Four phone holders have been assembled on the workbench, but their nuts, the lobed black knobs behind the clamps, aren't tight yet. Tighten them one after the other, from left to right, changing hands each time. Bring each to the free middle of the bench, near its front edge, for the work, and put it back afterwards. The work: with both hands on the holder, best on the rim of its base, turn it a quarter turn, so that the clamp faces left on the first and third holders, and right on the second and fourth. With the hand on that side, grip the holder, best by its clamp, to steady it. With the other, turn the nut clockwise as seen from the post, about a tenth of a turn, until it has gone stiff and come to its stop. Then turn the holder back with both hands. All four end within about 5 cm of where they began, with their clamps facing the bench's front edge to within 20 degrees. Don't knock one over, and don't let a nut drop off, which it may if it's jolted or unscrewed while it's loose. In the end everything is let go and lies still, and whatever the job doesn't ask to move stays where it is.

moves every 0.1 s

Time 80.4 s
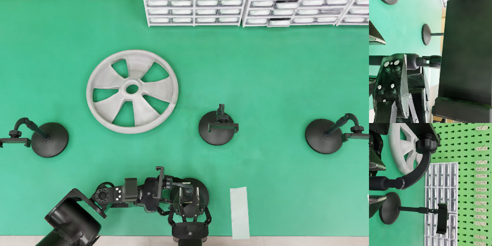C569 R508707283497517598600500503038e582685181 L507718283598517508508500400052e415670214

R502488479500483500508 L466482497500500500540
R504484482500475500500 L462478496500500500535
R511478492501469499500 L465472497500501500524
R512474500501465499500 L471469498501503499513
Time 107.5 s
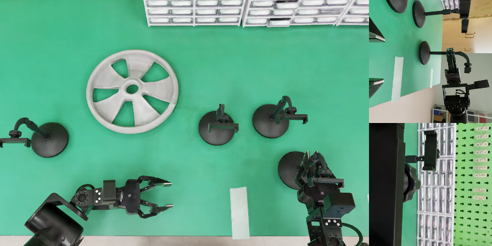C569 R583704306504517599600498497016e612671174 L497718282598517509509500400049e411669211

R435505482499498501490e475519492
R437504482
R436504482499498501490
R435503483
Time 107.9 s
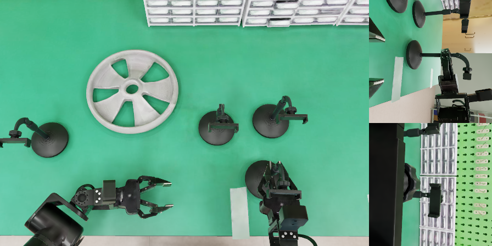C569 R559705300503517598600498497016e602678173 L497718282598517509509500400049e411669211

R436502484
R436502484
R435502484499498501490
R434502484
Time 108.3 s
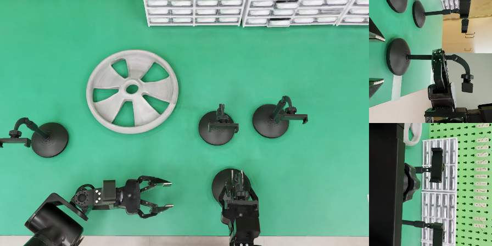C569 R538705295502518598600499498016e591683174 L497718282598517509509500400049e411669211

R435501484e460512500
R440503484500498501490e463510501
R444505485
R458507489
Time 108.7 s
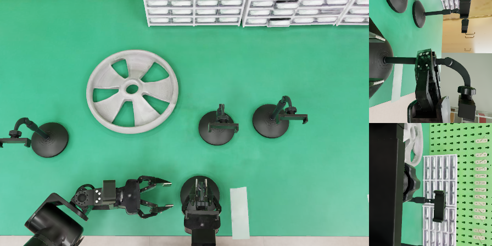C569 R513706289501517599600500499016e576687175 L497718282598517509509500400049e411669211

R468507492
R485507495e498500511
R492507497e506499513
R496505499
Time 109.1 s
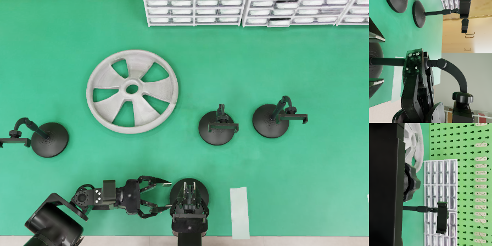C569 R508707288501517599600501499016e574688178 L497718282598517509509500400049e411669211

R497506498
R498506498
R498506498e504499504
R498506498e504499504
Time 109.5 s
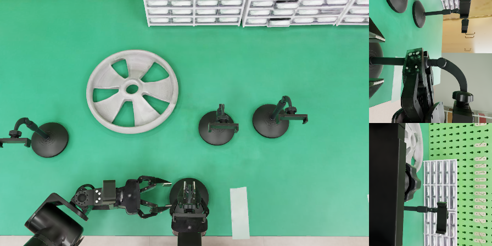C569 R508707288501516599600501499016e574687179 L497718282598517509509500400049e411669211

R497506497
R498505497
R499505498
R499505498
R499505498
R499505498 L505501501
R499505498 L510502501
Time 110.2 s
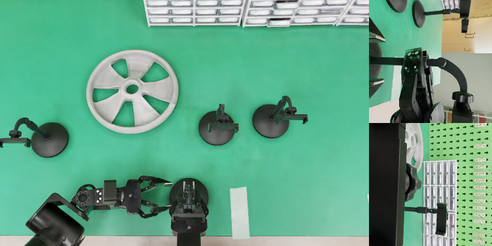C569 R508708288500516599600500500016e575687180 L498718282598517509509500400049e411669211

R499505498 L521504502
R499505498e507498509 L529504503
R499505498e508498510 L530503503
R498505498 L525503503
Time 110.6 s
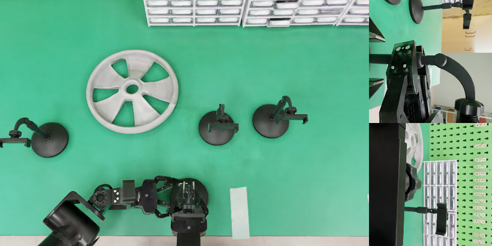C569 R508708288500516599600500500016e576687182 L509720283598517509509500400049e417672213

R499505498 L516503503
R499505498 L511502502
R499505498e506498506 L504501502500500500460
R500505498e506498506 L501500501500501500460
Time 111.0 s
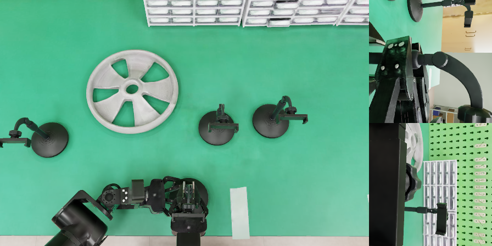C569 R508708288500516599600500499016e577687183 L512721283598517508509499400029e420673214

R499505498 L500500501501500500468
R500505498 L500499502501500500487
R500504498 L501499500500500500491
R500504498 L501499500500500500491
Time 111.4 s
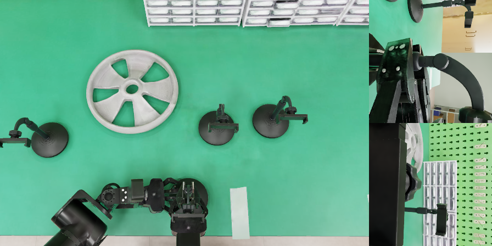C569 R507708288500516599600500500016e577686184 L512721283598517509509500400016e420672214

R500505498 L501499500500500500491
R500503498 L501498500
R500502498498499499490 L501497500
R499500498498493499490 L501495501500494500490
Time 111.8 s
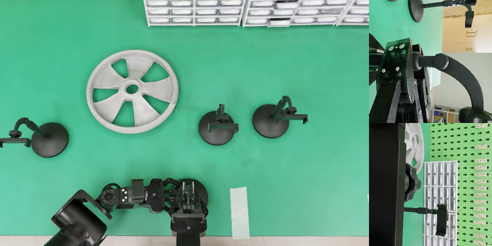C569 R507708288500517599600500500016e577686184 L512721283598518509509500400016e419672214

R498498499499488500490 L501494502501489500490
R497497498500479500490 L500494502501480499490
R496497498500473500490 L499494503501473499490
R497497497501469500490 L499493502500470498490
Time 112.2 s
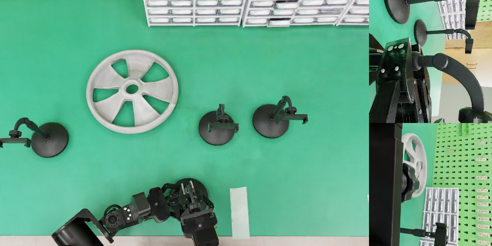C569 R506708288472518594596500528016e591682186 L512721285591519536537500407016e413673206

R496497497501467500490 L498493502501468498490
R497497496501467499490 L499494502501467498490e506515467
R498498497500467499490 L499494502500467498490e516518469
R498498498500467500490 L498494502500467498490
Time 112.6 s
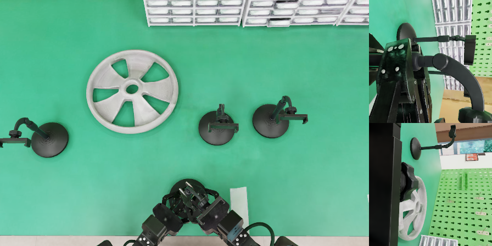C569 R504708286427518565567500575016e606672194 L510721286559519579580501440016e416679193

R499497498501467500490 L498494502501467499490
R499497499501467500490 L498494502501467498490
R500498500501468500490 L498494502501467498490
R499499501501471500490 L498496503501470499490
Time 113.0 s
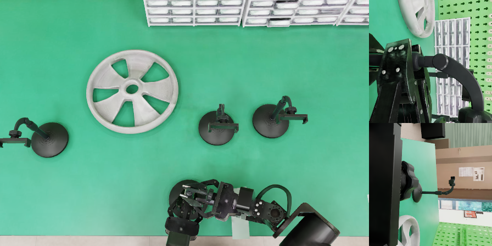C569 R504707283404517523523501597016e605668205 L509720286516518597599501484016e431686185

R499500502501475500490 L498497503501473499490
R499502503501483499490 L499499503501481499490
R499504504500490499490 L500500502501489499490
R499503504500496500490 L500500501501495499490
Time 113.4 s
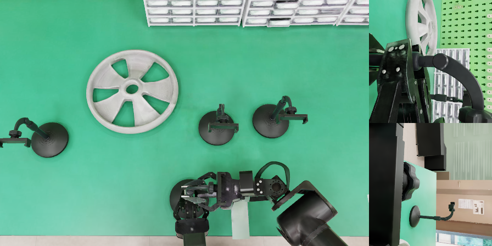C569 R504708282401517499499500600016e597668214 L508721287492518598600500508016e444689184

R499504504 L501501501
R500504503 Le496499509
R500504502 Le495499509
R500504502 L502500499
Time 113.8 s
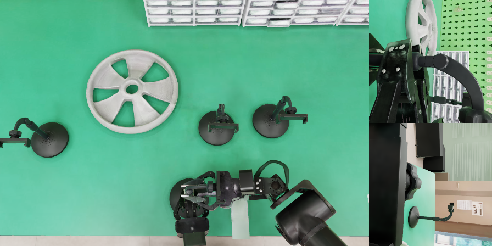C569 R503708283401516499499500600016e596668214 L507721288491517598600500509016e444689186

R500504502 L502500499
R500504502 L502500499
R500504502 L502500499
R500504502 L502500499
R500504502 L502500499
R500504502500501498517 L502500499500501500517
R500504502500501498517 L502500499500501500517
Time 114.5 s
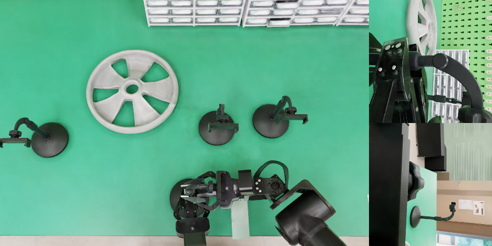C569 R503709283402518499499501600023e596668214 L508720287492517598600499508022e444689186

R500501501500500499514 L500500499500500500514
R501498503 L498501500500500501505
R501497503 L498501500
R500498501
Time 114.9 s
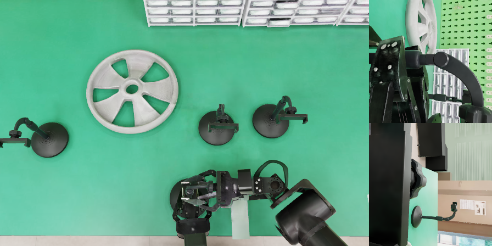C569 R503709283402518499500501600032e596668215 L508721287492517598600500508032e444689186

hold
R505498500501500501540 L500499496500499500511
R510496501501500501540 L501498491500500500511
R523495501500500500540 L502493482500505500508
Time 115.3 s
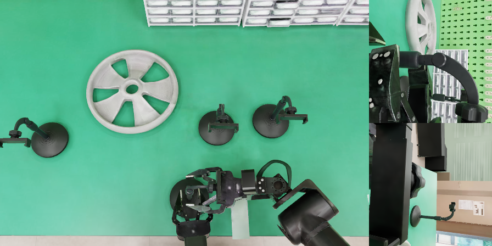C569 R506708283402517499499500600068e598667214 L508719285493517598600500507041e441688185

R533493501499500500534 L500488476499509500500
R540488501499501500523 L498478479499519500500e446488497
R541484501500501500511 L496469484500527500500e430478505
R536475501499501502500 L490459494502534500500
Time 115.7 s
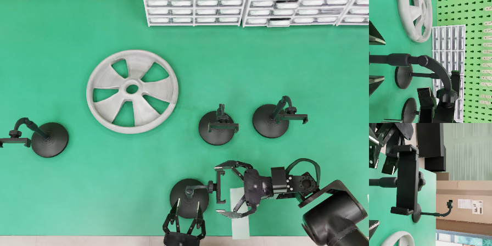C569 R521702283401517500500501600096e607663211 L508711277524518595597499476042e421682185

R529468501498501504500 L490454500501539500500
R519469499498500504500 L486453507501539500500
R513472499499500503500 L486452510501538499500
R506481499 L489460513497537498500
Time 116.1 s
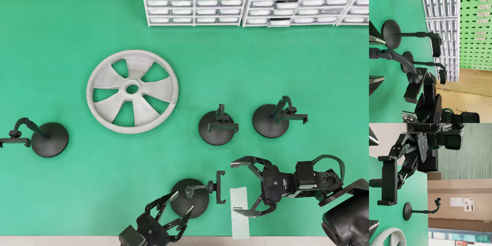C569 R528691283401512500500503600096e614658208 L506695276574520564566494425042e396663195

R504489500 L491466516493536497500
R501495500 L493474520487533498500
R501497501e498503498 L495479522483532500500
Re498504498 L502481522484529502500
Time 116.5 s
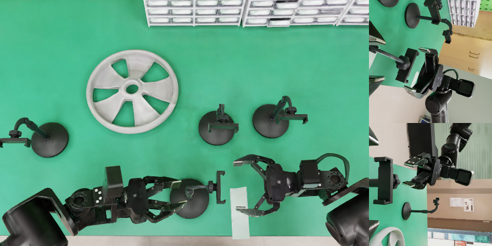C569 R529689283401512500500503600096e615657208 L505688279595526519526475407042e394654207

L506484522485525503500
L513490514490518503500
L517496511494511503500
L516501503497506502500
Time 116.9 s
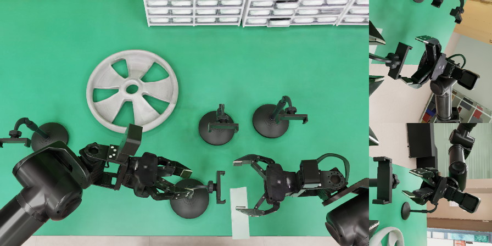C569 R529688283401511500500503600096e614658207 L510684284594531487500460408042e406652225

L513502502
L505502501e506506500
L501501500
L500499501
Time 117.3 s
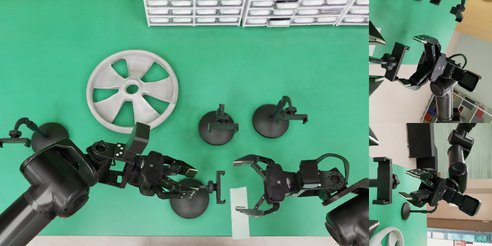C569 R529689283401511500500503600096e614658207 L512685284594531486500460408042e408654226

hold
hold
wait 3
R496501500499500501500 L503501499
R492501499 L506502498
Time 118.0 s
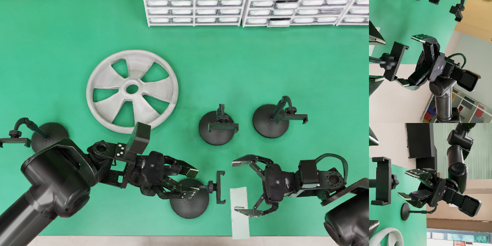C569 R528688283401511500500503600096e614659207 L513685284594531486500460409042e409654226

R486502498500501500500 L512505497500501500500
R482502497500502500500 L517507495
R486502496 L516507496
R492502497 L512505497499501500500
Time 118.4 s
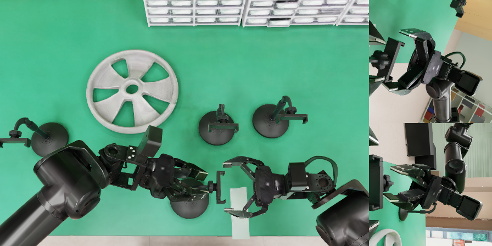C569 R523689283401510501502503600096e613660207 L518687283594531485499460409042e412656227

R497502499500501500465 L508504498
R498501499500500500465 L505503498
R500502499499500500472 L502501500501500500472
R500501500500500500488 L501501500501500500472
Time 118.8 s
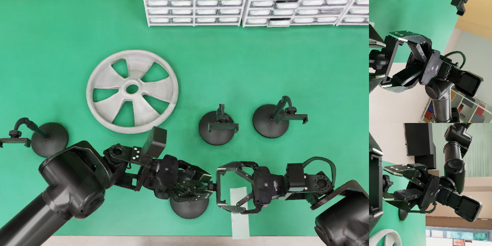C569 R522689282401510502502503600073e613660207 L520687282594531484498460409031e413657228

R500501500500500500487 L500501500500500500480
R500501500500500500487 L501501499500501500488
L501501499500501500488
L501501499500500501488
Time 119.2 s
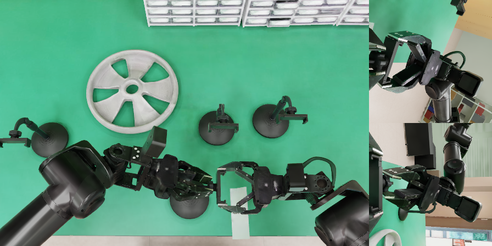C569 R522689282401510502502503600073e613660207 L520687282594531484498460409027e413657228

hold
hold
hold
hold
L500500499503500500490
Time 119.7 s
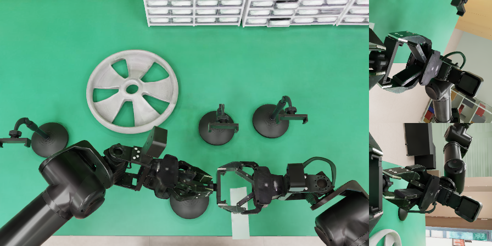C569 R522689282401510502502503600073e613660207 L520687282594531485498460408027e413657227

L500500499507500500490
L500501499516500499490
L500501499523501499490
L500501498525500500490
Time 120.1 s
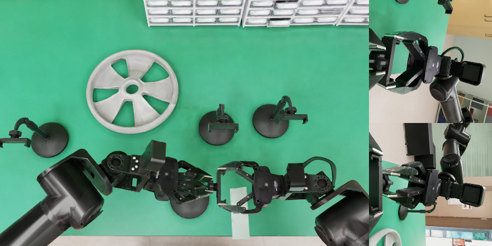C569 R522689283401510502502503600073e613660207 L520687283594533493498485401027e410657224

L500501498526500500490
L500501498526500500490
L500501498524500500490
L500501498519500500490
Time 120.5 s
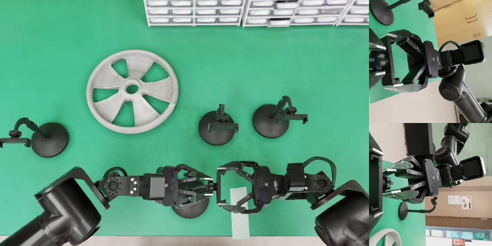C569 R522689283401510502502503600073e613660207 L520687282594533505498522402027e406658220

L500501499515500499490
L500501499513500500490
L500501499512500500490
L500501499508500500490
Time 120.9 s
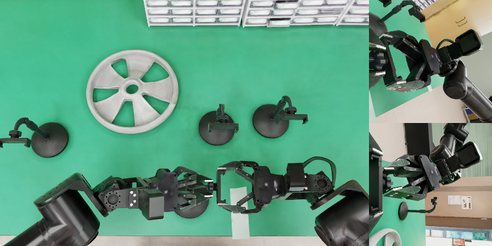C569 R522689283401510502502503600073e613660207 L520687282594531511498539408027e405659218

L500501499505500500490
hold
hold
hold
